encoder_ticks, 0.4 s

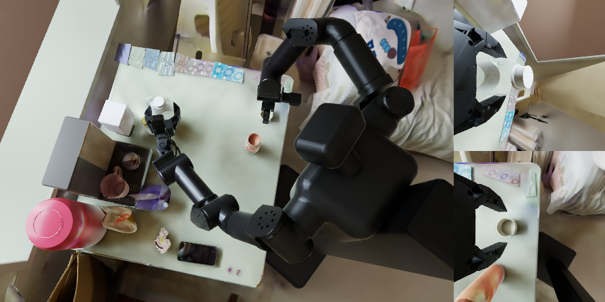R joints 83 -157 -28 -92 49 -26 19, 331 -216 42, -4 -2 -100, -53 85 0, 84. L joints -36 12 -25 -45 13 -2 -30, 674 88 164, 72 -60 -35, -65 -76 -1, 95. Camera 118 314 1457, 16 -19 -97, -76 -65 0
2989,256,1728,1004,2607,1755,2263,84,1638,2186,1765,1535,2198,2022,1711,95

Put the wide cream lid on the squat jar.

3043,233,1730,1063,2617,1766,2243,81,1786,2307,1801,1224,2249,2156,1720,103
